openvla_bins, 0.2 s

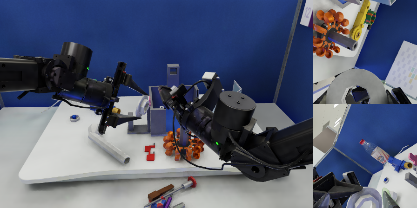R 25 -18 571, -57 -50 65, 40 52 75, 55. L -39 5 601, 84 24 49, 31 -95 -6, 60. Camera 465, 0 -88 -48

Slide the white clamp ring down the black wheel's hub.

128 128 128 128 128 128 161 132 120 130 118 137 118 54
